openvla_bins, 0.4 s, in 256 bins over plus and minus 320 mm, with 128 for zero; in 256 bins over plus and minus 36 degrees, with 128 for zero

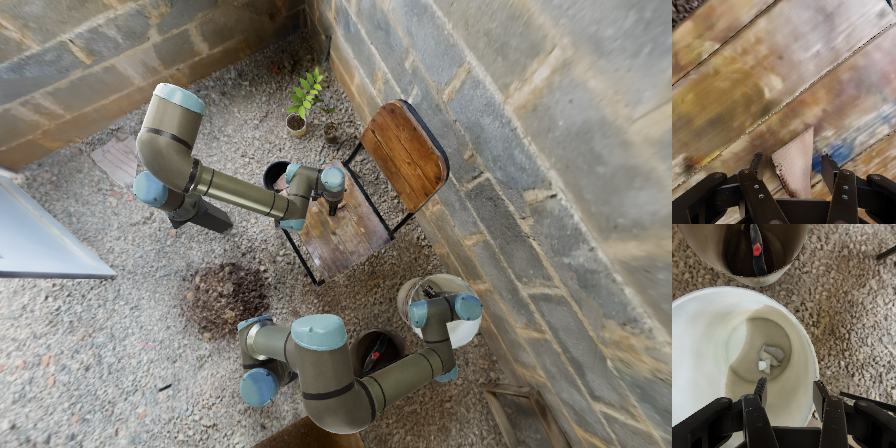R 377 296 1120, -2 18 98, -69 -71 12, 50. L -7 -81 1203, 1 21 98, 11 -97 21, 61. Camera 1620, -1 -19 -98

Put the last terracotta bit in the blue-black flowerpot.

128 128 128 128 128 128 146 128 128 130 128 128 128 181
